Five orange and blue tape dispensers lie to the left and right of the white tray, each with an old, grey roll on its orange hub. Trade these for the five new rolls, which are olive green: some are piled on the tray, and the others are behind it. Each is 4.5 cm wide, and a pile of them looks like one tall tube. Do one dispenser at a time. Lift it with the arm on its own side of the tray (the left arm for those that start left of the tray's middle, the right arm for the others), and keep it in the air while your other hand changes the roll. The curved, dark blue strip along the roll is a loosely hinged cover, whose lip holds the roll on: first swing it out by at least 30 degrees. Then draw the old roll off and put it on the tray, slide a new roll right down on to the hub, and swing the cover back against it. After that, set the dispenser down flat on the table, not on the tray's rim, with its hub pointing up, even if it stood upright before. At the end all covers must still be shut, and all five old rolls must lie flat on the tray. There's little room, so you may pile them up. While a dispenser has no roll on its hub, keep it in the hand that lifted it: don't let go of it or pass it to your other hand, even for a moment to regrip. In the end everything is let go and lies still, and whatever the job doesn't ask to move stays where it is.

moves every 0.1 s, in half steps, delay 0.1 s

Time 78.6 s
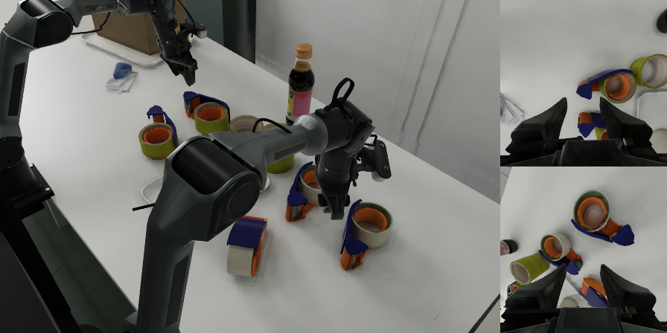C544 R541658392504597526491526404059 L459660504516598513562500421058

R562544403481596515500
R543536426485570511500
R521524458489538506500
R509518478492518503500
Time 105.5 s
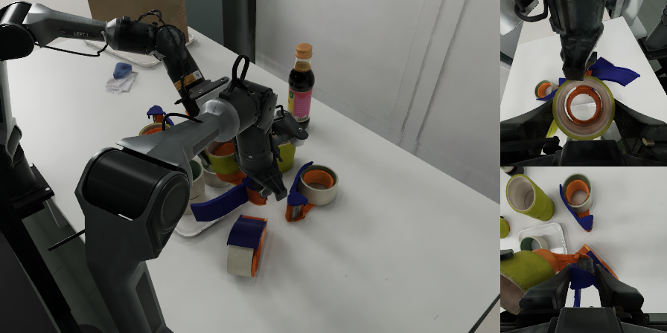C544 R506650394508597522551515415040 L491643411548575455419520445090

L503522503515496510490
L505520504513496509490
L503518505512498508490
L503516505512498508490
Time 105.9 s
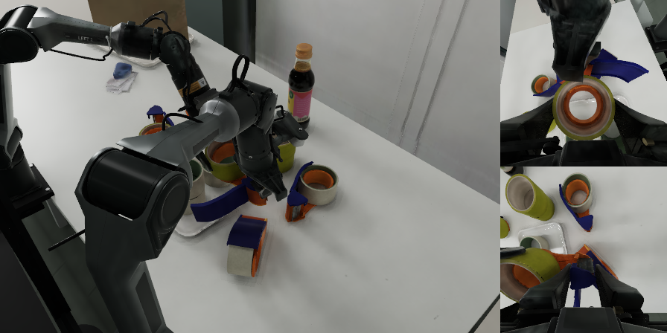C544 R506650394508597522551515415040 L492647411544582463419519445090

L502516504510498506490
L500514503509498505490
L500512503507500504490
L502506504
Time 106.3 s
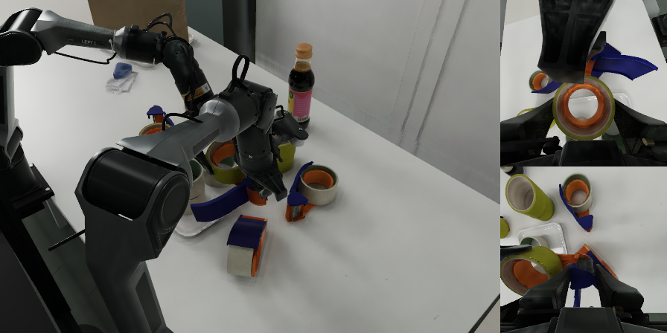C544 R506650394508597522551515415040 L492650411542585468419519445090

L502502504
hold
hold
hold
L500502503502500501514
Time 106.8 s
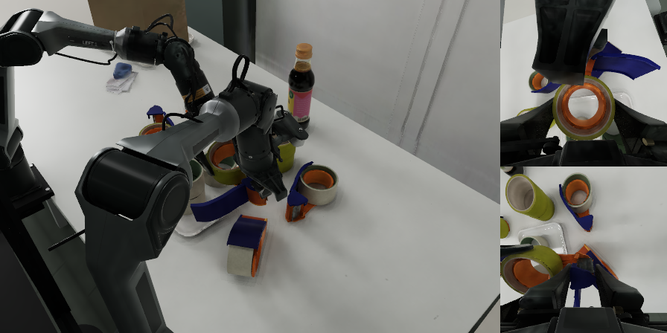C544 R506650394508597522551515415040 L493650411542585469419519445090

L499502502502500501511
L499502502502500501510
hold
hold
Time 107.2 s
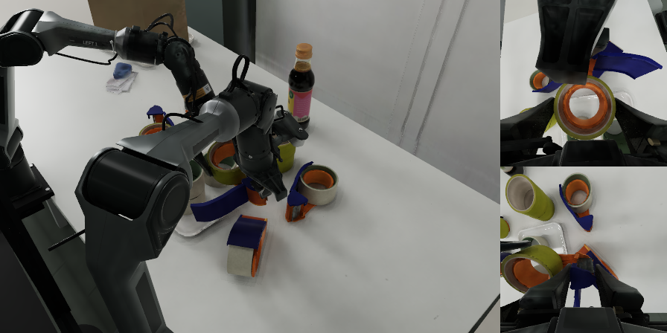C544 R506650394508597522550515415040 L493650412542586469419520445099

hold
L493492502
L488482505
L475458516
L465434525
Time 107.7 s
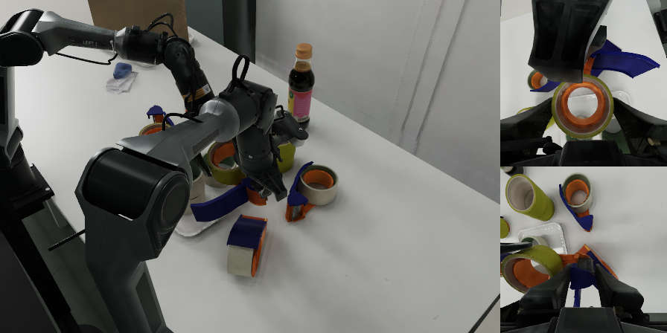C544 R506650394508597522550515415040 L492650412540586469418518446099

R510482495498492490490 L443418538501498496500
R518466489496484483490 L425414549502498491500
R542436470491468462490 L407432551504498493500
R566412449482452442490 L395452549505500494500
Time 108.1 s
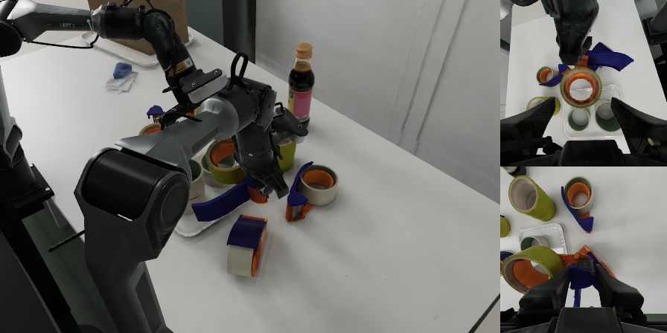C544 R507648394511597522555512417040 L483638417543585470419521445099

R597418426464444429490 L410472535504502495500
R619432413450442421490 L431482524
R634466405430444425490 L461490511
R642490399418448430490 L479496503
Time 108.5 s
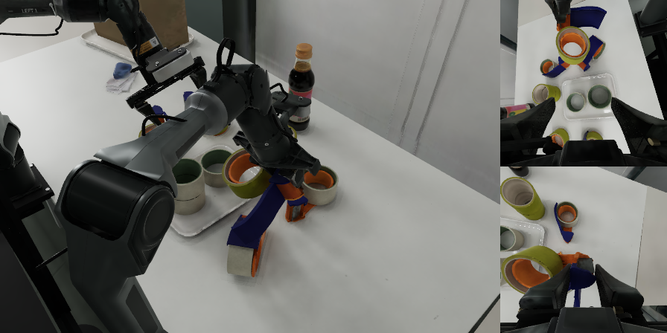C544 R521637384540591513576476439040 L470632423545585472419525446099

R640522392403454444490 L490500499
R639542393395458453490 L492500501
R628556397390462467490 L493500499
R618558399389466477490 L493500499
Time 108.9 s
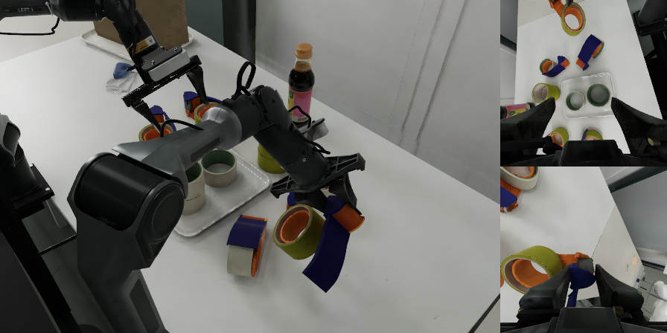C544 R542640368564575486573434483040 L469632423545585472419525446099

R590546416408474486490 L494500500
R568532432426480491490
R540514458454490494490
R522502472474496496490
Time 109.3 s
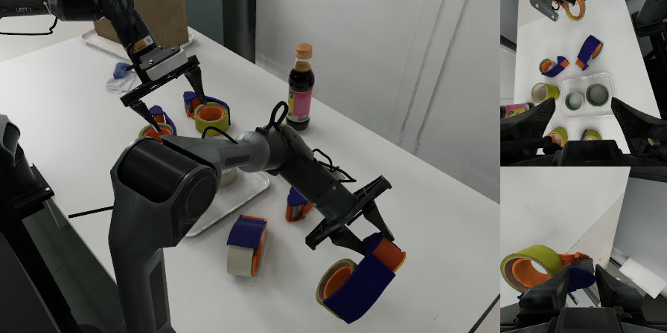C544 R555648358572561467569431522040 L468632423545585471419524446099

R509496478501512496490
R503496479520528496490
R497500482548554494490
R492504485569576494490
